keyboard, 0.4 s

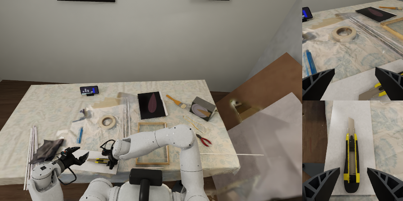R -254 977 346, -49 86 11, 9 -7 99, 49. L -424 932 380, 35 57 74, 90 0 -43, 80. Camera 1056, 0 76 65, 100 0 0

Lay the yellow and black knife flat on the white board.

esc
